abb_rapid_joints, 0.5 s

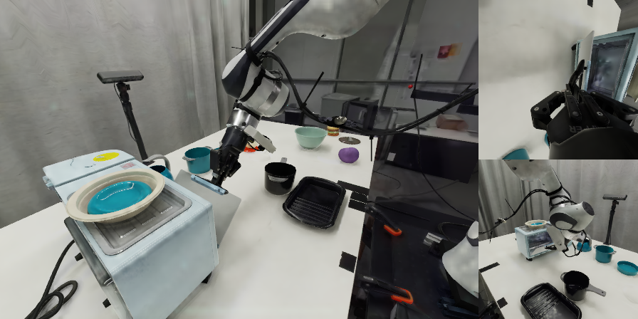R joints -16 26 18 -114 48 134 -30, 613 129 121, 7 65 -76, 9 75 65, 16. Camera 287 492 443, 49 -74 -45, -84 -54 -3
MoveAbsJ [-16.1,26.3,17.7,-114.2,48.3,133.9,-29.8], vmax, fine, tool0;
g_MoveTo 15.8;

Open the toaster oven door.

MoveAbsJ [-18.9,28.4,18.9,-114.0,52.4,132.3,-35.1], vmax, fine, tool0;
g_MoveTo 0.2;
